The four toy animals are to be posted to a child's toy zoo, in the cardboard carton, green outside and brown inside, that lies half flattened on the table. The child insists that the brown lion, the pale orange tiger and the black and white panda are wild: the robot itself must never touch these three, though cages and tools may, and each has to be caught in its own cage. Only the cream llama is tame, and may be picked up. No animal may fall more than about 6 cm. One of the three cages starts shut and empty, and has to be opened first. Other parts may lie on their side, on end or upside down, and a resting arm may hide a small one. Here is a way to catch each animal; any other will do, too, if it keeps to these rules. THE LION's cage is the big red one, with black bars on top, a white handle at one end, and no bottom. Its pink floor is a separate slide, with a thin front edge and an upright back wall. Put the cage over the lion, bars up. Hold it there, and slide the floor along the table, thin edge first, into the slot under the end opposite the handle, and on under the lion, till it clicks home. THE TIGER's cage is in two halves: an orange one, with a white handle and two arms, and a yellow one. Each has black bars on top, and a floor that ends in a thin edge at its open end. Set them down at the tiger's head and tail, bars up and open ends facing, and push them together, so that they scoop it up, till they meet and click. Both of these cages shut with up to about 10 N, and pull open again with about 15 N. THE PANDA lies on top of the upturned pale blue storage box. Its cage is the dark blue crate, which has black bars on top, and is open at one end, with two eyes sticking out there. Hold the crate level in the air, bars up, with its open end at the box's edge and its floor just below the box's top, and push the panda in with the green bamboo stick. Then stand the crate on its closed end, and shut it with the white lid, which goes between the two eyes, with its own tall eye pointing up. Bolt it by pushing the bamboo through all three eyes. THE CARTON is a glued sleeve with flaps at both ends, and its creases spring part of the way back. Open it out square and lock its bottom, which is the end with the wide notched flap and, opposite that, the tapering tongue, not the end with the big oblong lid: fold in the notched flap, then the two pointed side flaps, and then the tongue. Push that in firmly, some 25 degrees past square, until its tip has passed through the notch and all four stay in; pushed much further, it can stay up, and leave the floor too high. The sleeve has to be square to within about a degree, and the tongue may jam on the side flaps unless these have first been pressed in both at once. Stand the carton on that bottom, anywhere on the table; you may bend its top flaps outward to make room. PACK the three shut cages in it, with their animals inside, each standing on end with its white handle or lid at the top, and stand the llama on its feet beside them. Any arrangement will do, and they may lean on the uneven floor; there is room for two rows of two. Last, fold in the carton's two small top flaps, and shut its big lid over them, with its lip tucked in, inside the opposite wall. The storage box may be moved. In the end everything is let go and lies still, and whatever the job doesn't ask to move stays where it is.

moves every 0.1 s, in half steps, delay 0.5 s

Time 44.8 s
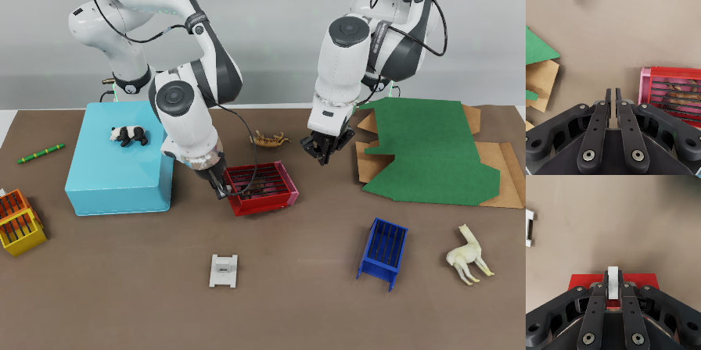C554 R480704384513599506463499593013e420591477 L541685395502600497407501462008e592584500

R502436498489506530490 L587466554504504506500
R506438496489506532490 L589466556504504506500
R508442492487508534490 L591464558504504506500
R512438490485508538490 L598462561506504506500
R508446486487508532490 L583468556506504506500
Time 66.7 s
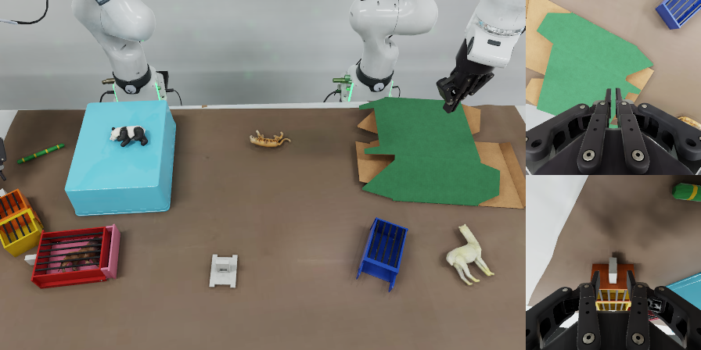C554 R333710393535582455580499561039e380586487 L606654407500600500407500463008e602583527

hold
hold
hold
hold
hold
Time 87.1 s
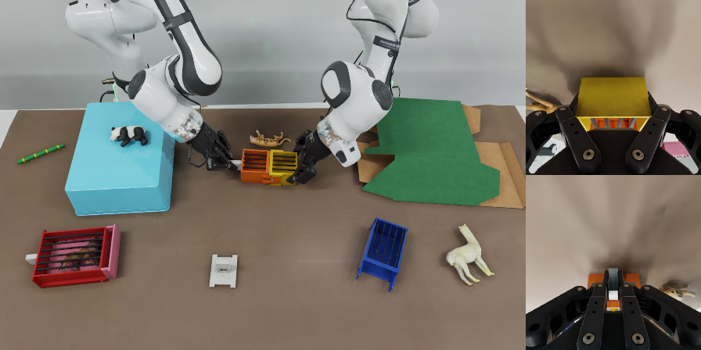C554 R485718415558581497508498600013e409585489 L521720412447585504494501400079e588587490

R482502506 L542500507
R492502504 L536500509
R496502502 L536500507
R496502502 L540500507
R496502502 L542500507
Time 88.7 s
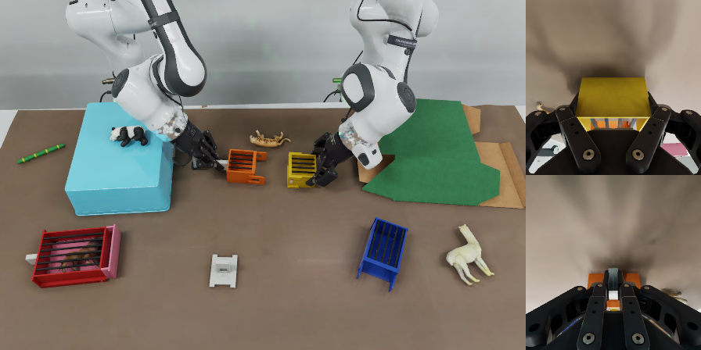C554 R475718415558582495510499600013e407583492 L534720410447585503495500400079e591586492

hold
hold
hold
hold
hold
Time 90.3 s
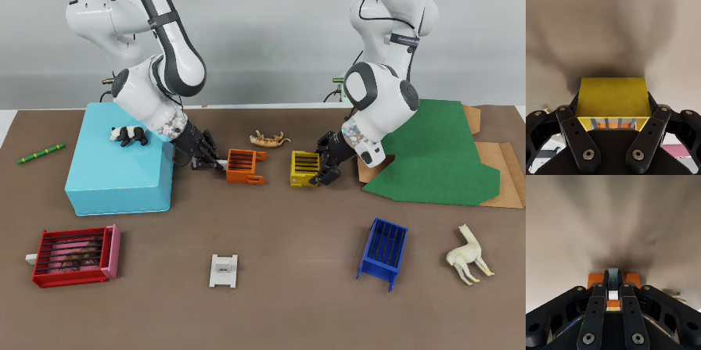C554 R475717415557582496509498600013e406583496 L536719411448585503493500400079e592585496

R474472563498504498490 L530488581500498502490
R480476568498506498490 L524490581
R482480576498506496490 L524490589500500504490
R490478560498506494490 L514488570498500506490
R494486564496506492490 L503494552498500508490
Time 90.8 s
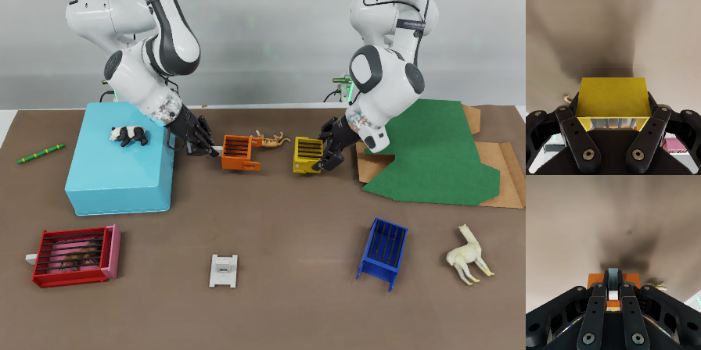C554 R470709423556583497508498600013e404582508 L540713420449586504492500400079e594583507

R498492564496506492490 L491500536496498508490
R500498564496506492490 L483506526498498508490
R505496548494504492490 L482504514496498506490
R513500528494504492490 L478512503496498506490
R522504511492502494490 L476518495496498504490
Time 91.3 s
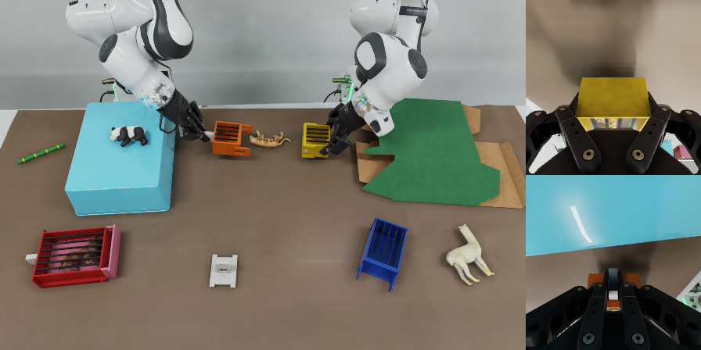C554 R464710436554584497509497600013e400582523 L546714434451587506491502400079e596582518

R526508499492502494490 L474524493496498504490
R526508493492502494490 L476524491
R528510491494502496490 L480520489
R528514489 L484514488
R530518487 L484508486
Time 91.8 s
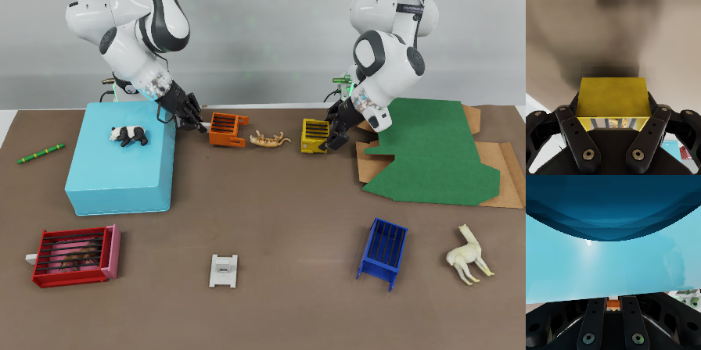C554 R462713446555583497511496599013e397584531 L544717439449586506491501400079e597582520

R532518487 L484504486
R534518485 L484502484
R536514483 L484502486
R539508479 L488502488
R537504481 L492502490
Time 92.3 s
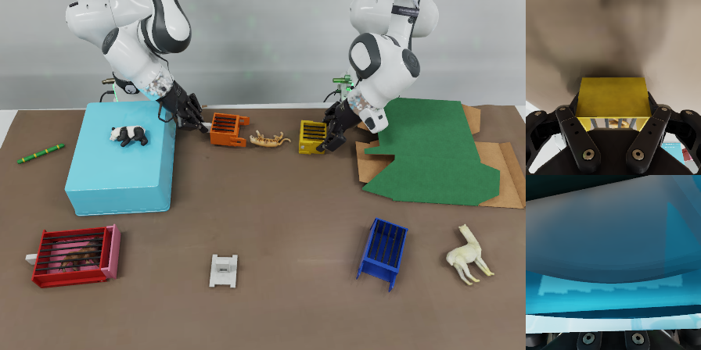C554 R462715447556583495512498599013e398584530 L544719440449586506490501400079e596582518

R532502483 L496500492
R530502483
R530502485
R530502485 L504500502
R528502487 L504500504
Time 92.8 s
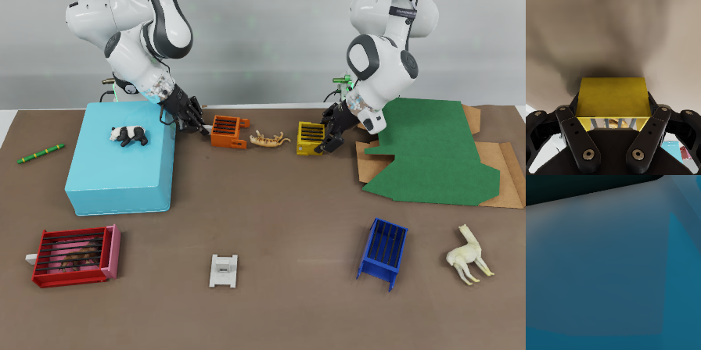C554 R463718447556583495511498599013e399583527 L542720438448585505491500400079e596582517

R520502489 L504500504
R510502492 L502500504
R502500496 L502500504
L502500504
R494498500 L502500504
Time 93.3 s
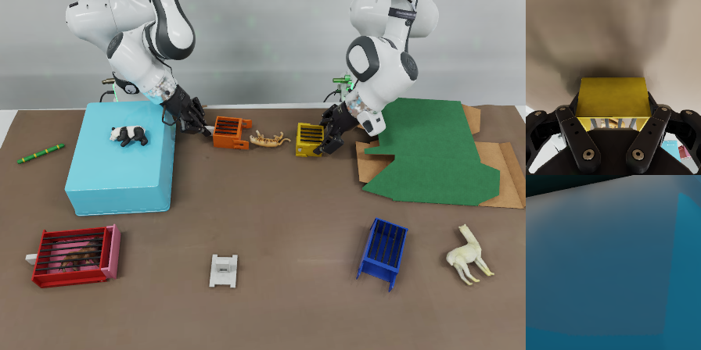C554 R465718446556582494511500599013e400583525 L541720437448585504492500400079e596582515

R494498500 L502500504
R494498500 L502500504
R494498500 L502500504
R494498502 L502500504
R494498502 L502500504
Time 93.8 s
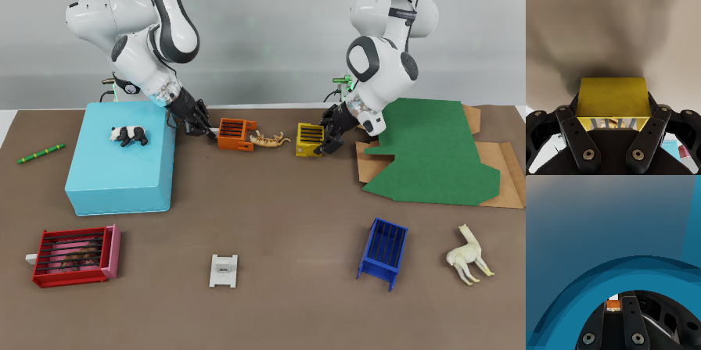C554 R467718445557582494512499599013e401582521 L541720437448585504492500400079e595582515

R494498502 L502500504
R494498502 L502500504
R502498500500500504490 L494502504500500494490
R510496498502498510490 L486504506498500486490
R520496499502498512490 L478506505498500486490
R528496497502498514490 L470506505500500486490
R536498499502498512490 L466506507500500488490
R542500501502498508490 L464504505502500490490
R546502501504498506490 L464504503502498492490
R550504499504498504490 L462504499502498494490
R552506497504498504490 L460504495502498494490
R552506497506500504490 L460504493
R546508499506500502490 L464504491
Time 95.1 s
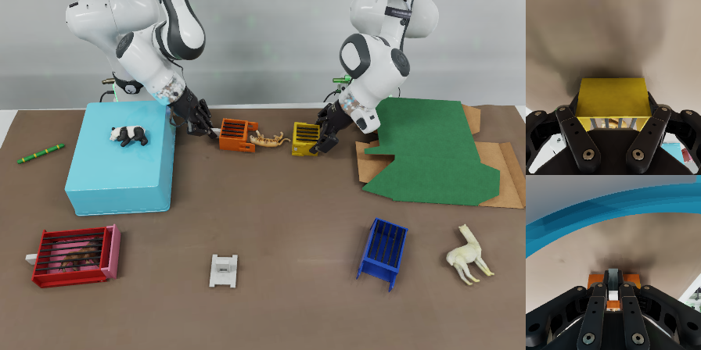C554 R469717444553584493512501599013e402582521 L538720438451587503491499400079e595582516

R544506499506500502490 L466504489
R540506499 L468502489
R542506499 L466502489
R542504499504500500490 L464500489502496500490
R544502501 L464498489
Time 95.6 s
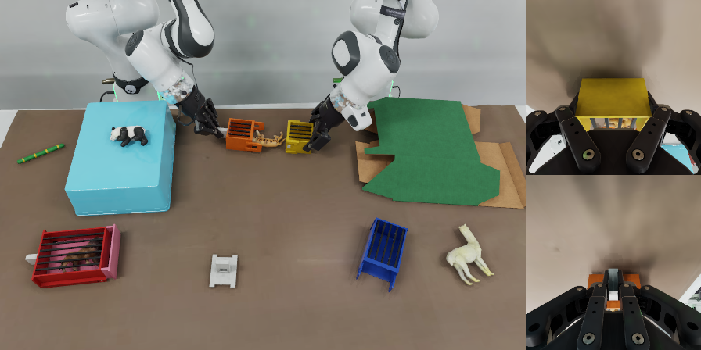C554 R474717444552585493511501599013e403582519 L533720440453588504490499401079e594582516

R538502501 L468498487502494502490
R534502501 L472498487502494502490
R530502503 L474498485502494502490
R526502503 L476498485502494502490
R526502503 L476498485
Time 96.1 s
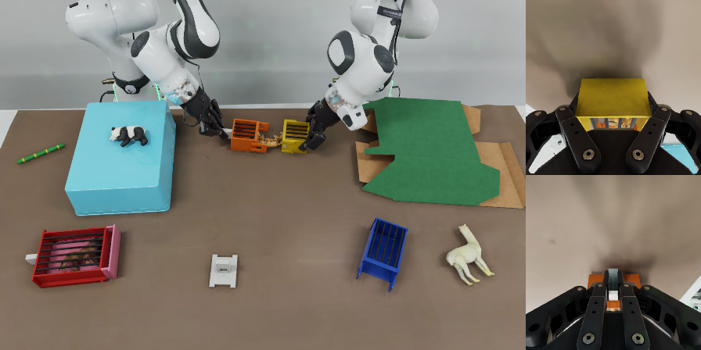C554 R477717443552585494511501599013e405582517 L531720440453588505489499401079e593582515

R526502503 L478498485
R522504503 L480498487
R516504500 L486498490
R508504498 L492498494
hold
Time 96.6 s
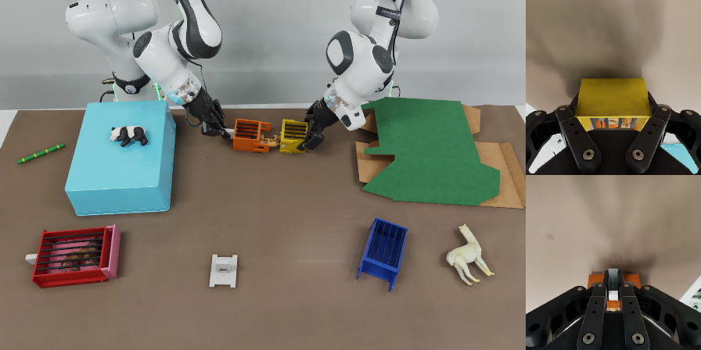C554 R479717443553585494511501599013e405582515 L530720440452588505490500401079e593582514

hold
R494500500 L504500502
R492500500 L504500502
R492500500 L504500502
R492500500 L504500502
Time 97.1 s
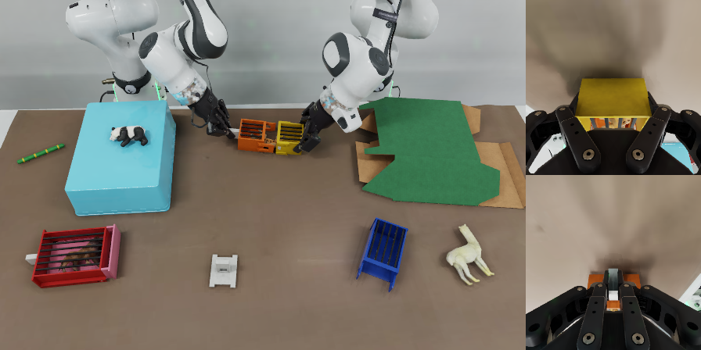C554 R482717444553585495512499599013e406582513 L527720438452588504492500400079e592582512

R492500500 L504500502
R492500500 L504500502
R492500500 L504500502
R492500500 L504500502
R496500500 L502500504
R500500502 L498500504
R504500502 L496500504
R506500502 L494500504
R510500502 L492498504
R512500502 L490498504
R514500502 L488498502
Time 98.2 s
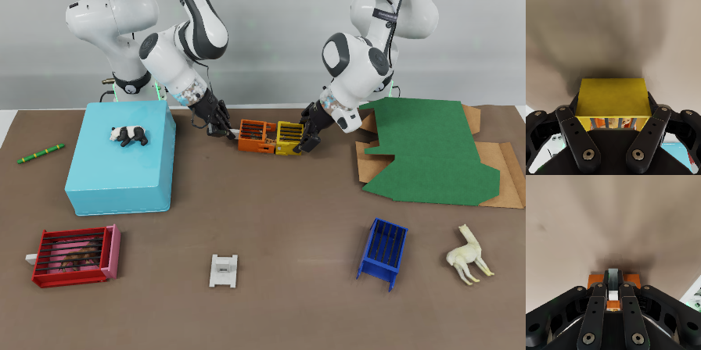C554 R482717443552585495511499599013e406582513 L527720438452588504492500400079e592582512

R518500502 L486498502
R522502501500500498490 L482498502
R528502501 L478498501
R534502501500500496490 L474498501500500504490
R540502501500500494490 L470498499
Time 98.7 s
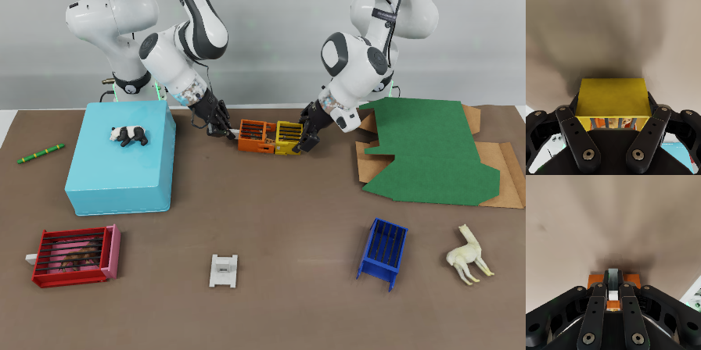C554 R482717443552585495511499599013e406582512 L526720439452588504492500400079e592582512

R538502499500500494490 L474498497
R540502497498500492490 L472500497502502506490
R542502497498500492490 L468498497502502506490
R538500497498500492490 L470498497502504506490
R534500497498500494490 L472498497500504506490
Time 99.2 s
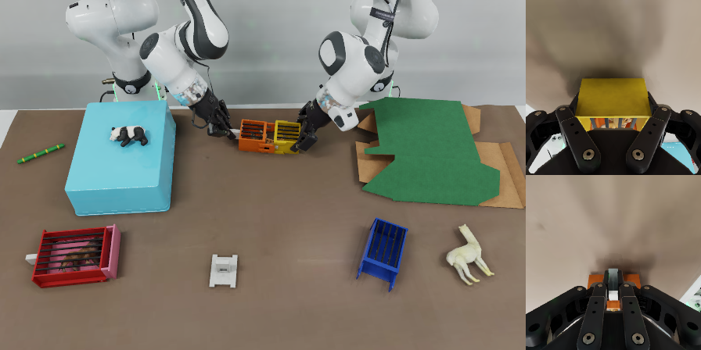C554 R483717443552585495511499599013e407582512 L524720440452588503493500400079e591582512

R532498497 L474498497500506506490
R530498499 L474498497500506504490
R530498499 L476498497500506504490
R530498499 L476498497500506504490
R528498499 L478498497500506504490
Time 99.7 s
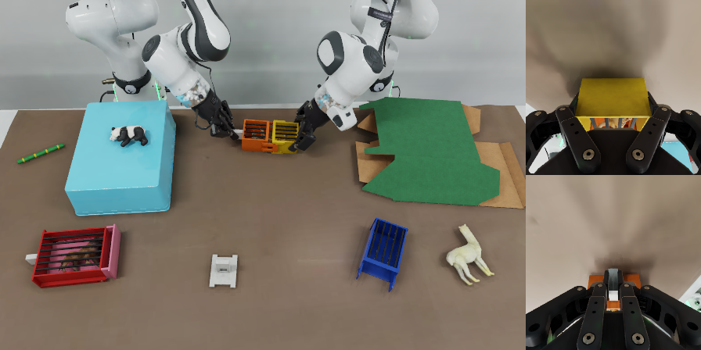C554 R485718443554584495511498599013e407582510 L523720440451587503494500400079e591582512

R524498499 L482498498
R520496499 L486498500
R520494501 L486498502
R520494503 L486498502
R520494503 L486498502
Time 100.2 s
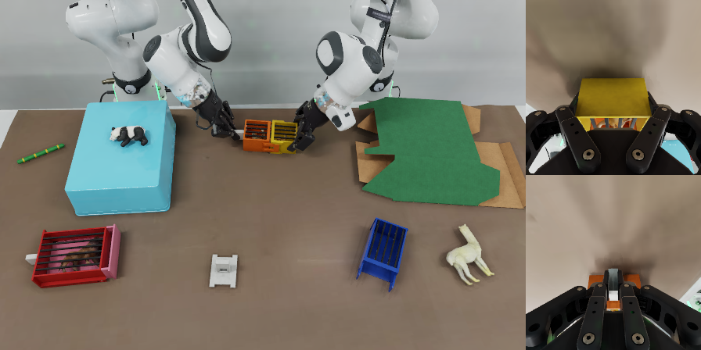C554 R486718443554584494511500599013e408582509 L522720439450587503493499400079e591582511

R520494503 L486498502
R520494503 L486498502
R520494503 L486498504
R520494503 L486498504
R520494503 L486498504
R520494503 L486498504
R512494502 L494498502
R502494504 L500498502
R502494504 L500498502502502502514
R502494504 L500498502502502502509
R502494504 L500498502502502502509
R502494504 L500498502502502502507
R498496502 L508502498
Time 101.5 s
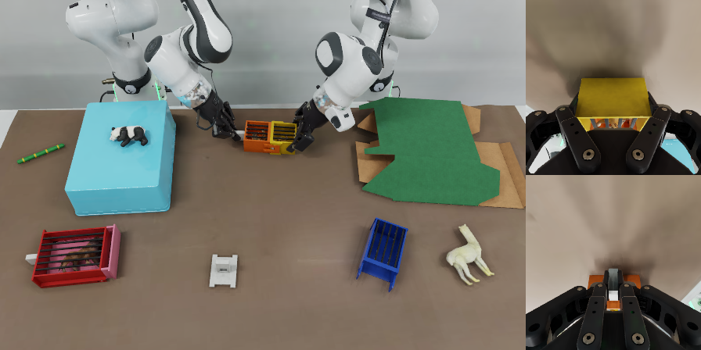C554 R486718443554584494512500599013e408582508 L522720439450587503492499400079e591583511

R494498502 L514504498
R492498500 L514502498
R492498500 L512502498
R490498500 L510500500
R492498500 L508502502
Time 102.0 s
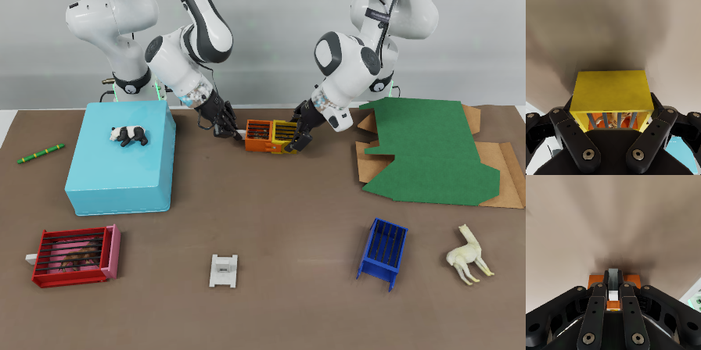C554 R487718443555583495511499599013e408582508 L520719439449586504491500400087e591583510

R492498502 L508502504
R494498502 L522476503
R494498504 L536448501
R494498502 L550422499
R496498502 L560400500
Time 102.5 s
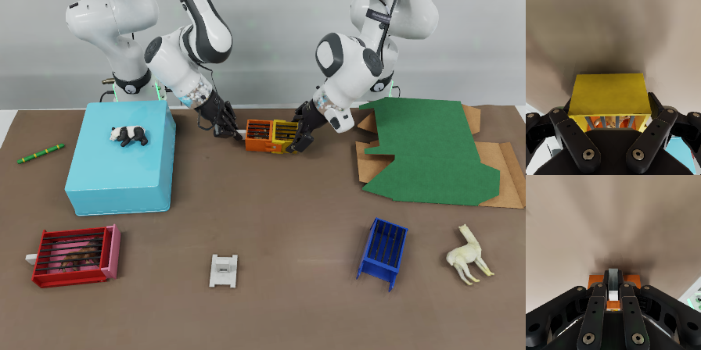C554 R487718443556583495511499599013e408582508 L521719439449586504492500400087e591583510

R496496502 L564392504
R496496502 L566390508496494496500
R498496502 L566394510496494496500
L552422513498494494500
R506474498502500516490 L554434501496502492500
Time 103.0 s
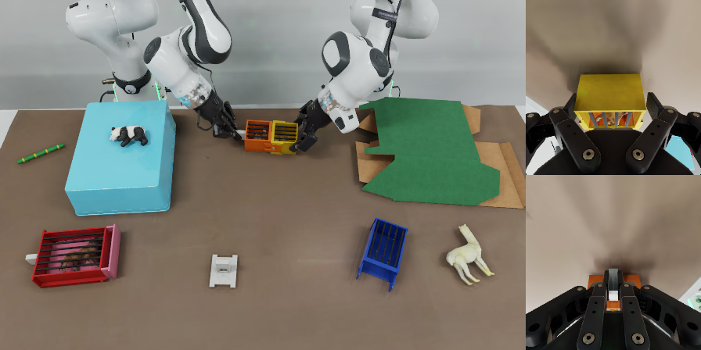C554 R487718443556583495511499599013e408582508 L525714437448585507489501401087e593582516

R510452496501502532490 L556442487496510490500
R518432496503502548490 L555462463494524486500
R526416495501504554490e496508590 L548476439492534486500
R532408495500504560490e510510580 L540492421492544486500
R534406489500506562490e525510555 L532508411492548484500
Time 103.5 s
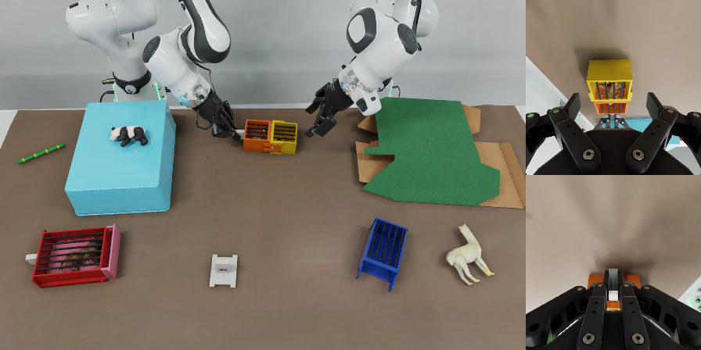C554 R486718443555583495511499599013e407582511 L534697436447585506489500401087e598583530

R541408481500506564490 L529520403494550484500
R551412477500506560490 L527524399496552484500
R563422474503504554490 L527522399496552484500
R573428472505502550490 L529520399494552484500
R589436470509502546490 L529516401494552484500
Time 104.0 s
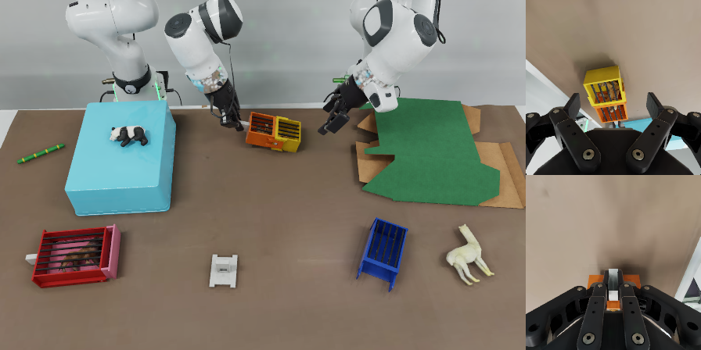C554 R489707445528596499509499600013e407583520 L543692429455589510469495405087e598583527

R603442469513502542490 L529514403492552484500
R615450467517504536490 L529512403492554484500
R623460463519506535490 L529510403492554484500
R607458459517504534490e634576347 L529510401492552484500
R591442458509502540490e649582392 L529510401490552484500
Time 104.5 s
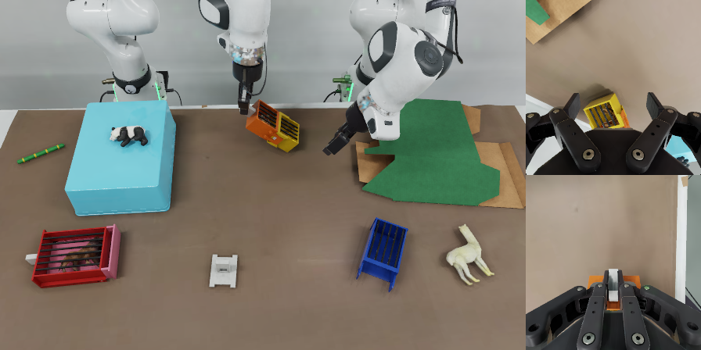C554 R492691445483598494510508599013e413584517 L549696413467593519440495420087e596583507

R579448464501500536490e634572431 L520508424492536488500
R553454445493490530490e607558455 L516506432494532488500
R526476421487482522490 L516504438494530488500
R495496398488474518490 L520502436492534486500
R490512412492480512490 L513498446494524490500
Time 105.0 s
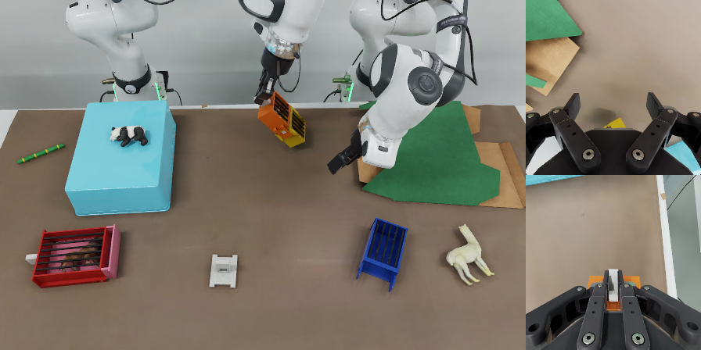C554 R502681443465594504510499600013e419586492 L555699399482596523416497445087e594586491

R484514410492478512490 L511500446494524490500
R480512407492474512490 L513502442494526488500
R471506399490470514490 L518502436492532488500
R478508417492474512490 L511502444494526490500
R472508415492474512490 L509502442492526490500
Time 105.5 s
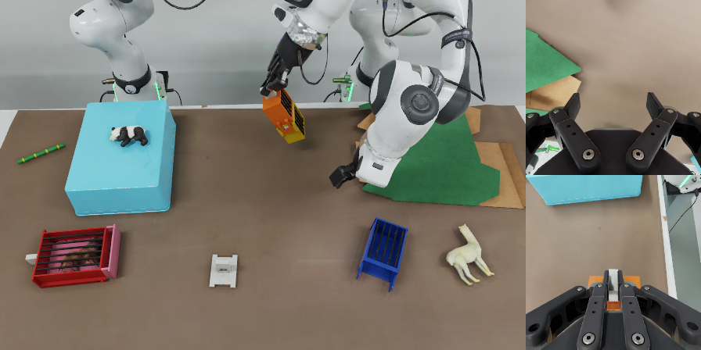C554 R503670436452588497500503600013e428590488 L558701389490597523407500462087e593590482

R468508413490470512490 L514502440492528488500
R458506403488466514490 L516502434492530488500
R468512419490472510490 L509500444492524490500
R466518417490470508490 L509500442492526490500
R464522411488468510490 L512500440492528488500
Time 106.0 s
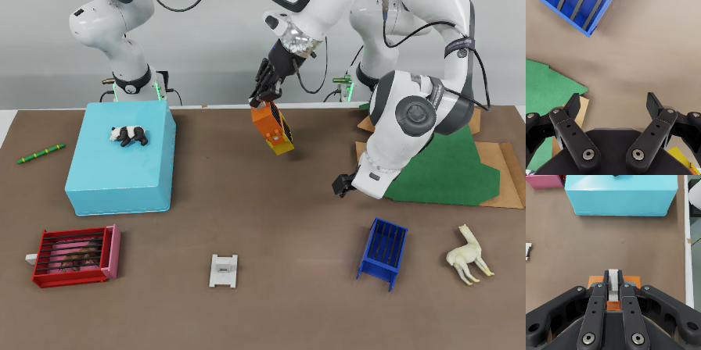C554 R496667424448585488487505599013e427590487 L561702382497598521403502477087e592593476

R459522401488464512490 L514500434492532486500
R468524419488470510490 L507498444492524488500
R468524417490468510490 L505500442492526490500
R468524413490466510490 L508500438492528488500
R462522403488462512490 L510500432490532488500
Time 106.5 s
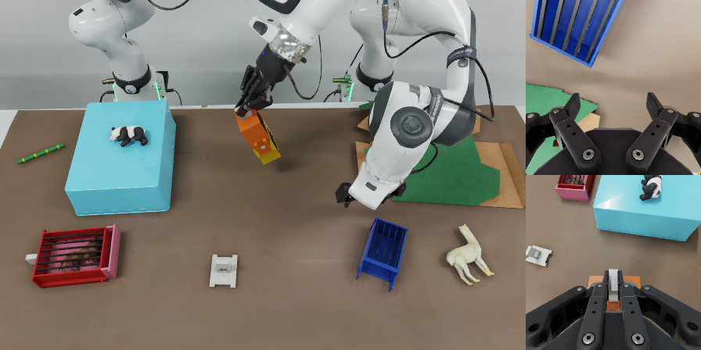C554 R488664412445581477471507596013e424589488 L565704375504598518400505494087e592596471

R470522419490468508490 L505498442490524490500
R468522419490468510490 L504498440490526490500
R466520415490466510490 L506498436490528488500
R462520407488462512490 L508498428488532488500
R474522423490466510490 L504498436488524490500
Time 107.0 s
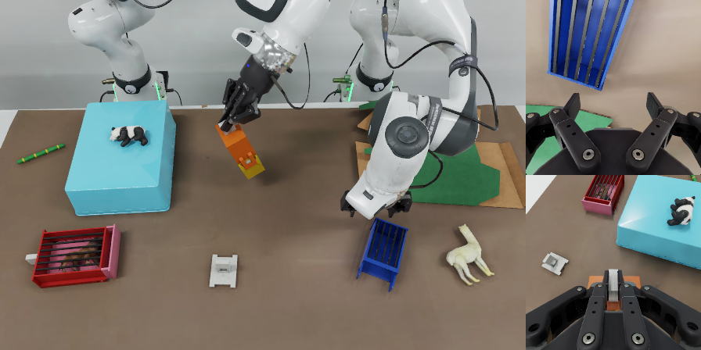C554 R479664399445576465456509589013e420587489 L568705367511598515401509510087e591599466

R472524423492466510490 L502500434488526490500
R472524419492464512490 L504502430488528490500
R466526409490460514490 L508500424486532490500
R476526425492466510490 L504500434488526490500
R474532425492466510490 L497496448488516492500
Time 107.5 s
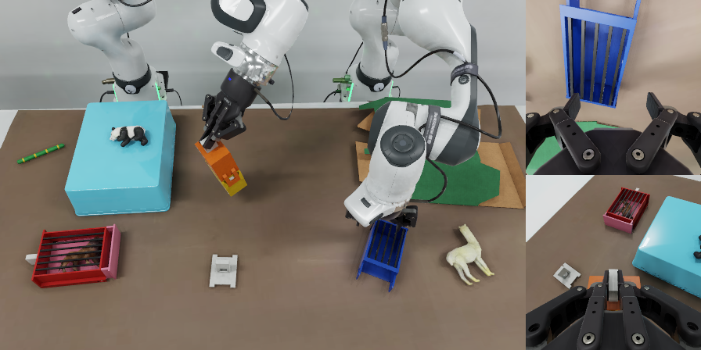C554 R469664386447571454443510581013e415585490 L572706360517598510404513526087e591602462

R474532423492464512490 L491494462490508494500
R470534415492460514490 L489490468490506496500
R480534431494466510490 L489488472490504496500
R478536431494466510490 L489488474490504496500
R478536427494464512490 L491490474490504496500
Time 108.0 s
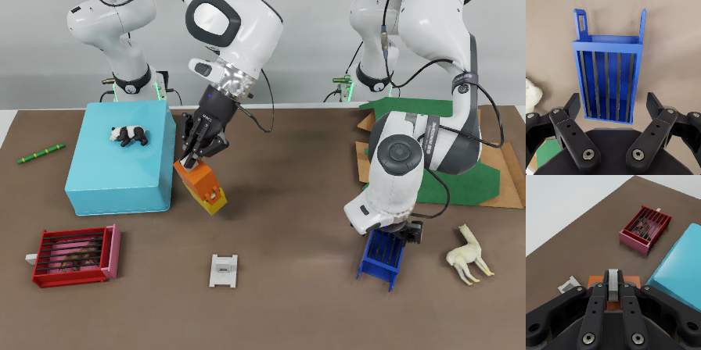C554 R460666372451565442429509570013e411584491 L574708353521598505410517540087e591605459

R478536423494462512490 L491492480492502496500
R482538436496466510490 L492496486
R489546444498470510490 L496500492
R499550452498472508490 L500502496
R507554456500474508490
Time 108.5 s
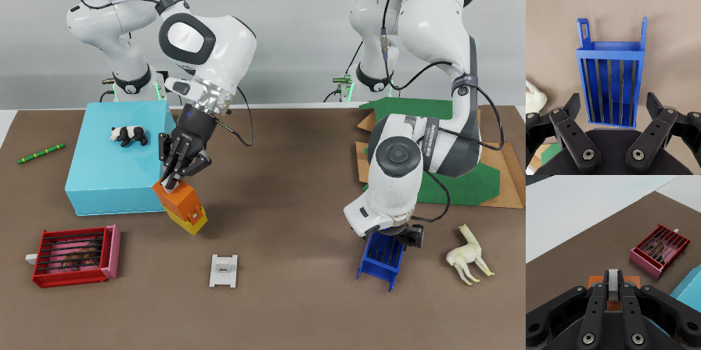C554 R451668360457559432418507557013e409584490 L574707350522598502411519542087e590606458

R513556460500478506490
R519560466500482504490
R525560473500486502490
R529562479502488500490
R529560481502490498490
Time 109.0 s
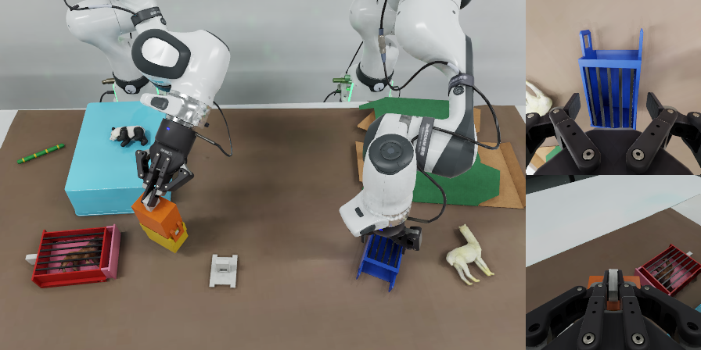C554 R444670352462555426412504547013e407584488 L573707349523597501411521542087e590606458

R528560483500490498490
R529558481500490498490
R528556483500490498490
R528550483500490498490
R526544483500490498490
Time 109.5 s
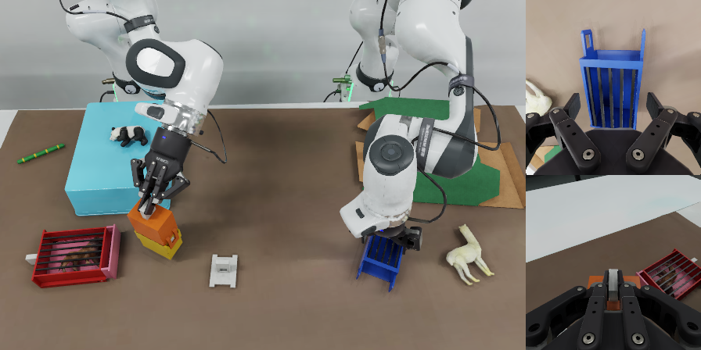C554 R443674351464555425411502545013e407585486 L573707349523597501411521541087e590606458

R526540483500490498490
R526540483500490498490
R526540483500490498490
R522538485502492498490
R514528486
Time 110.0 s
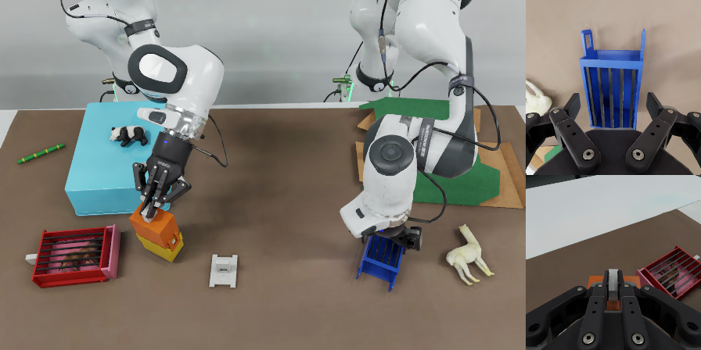C554 R443676350463555425411502545013e408586485 L573707349523597501411521541087e590606458

R510510486
R508506490
R506506494
R504506498
R502506500
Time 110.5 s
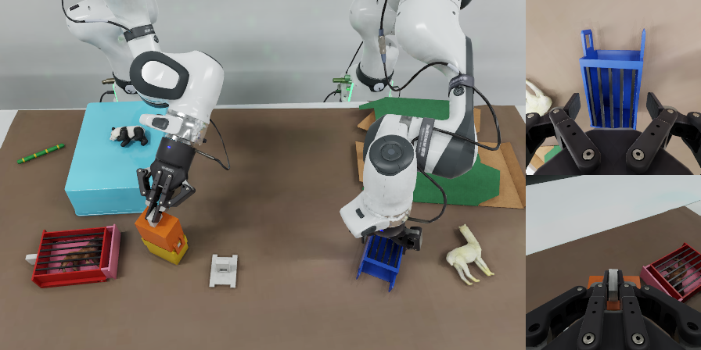C554 R446680349467555423409503541013e409586483 L573707349523597501411521541087e590606458

R502506502
R502506502
R502506502
R502506502
R502506502
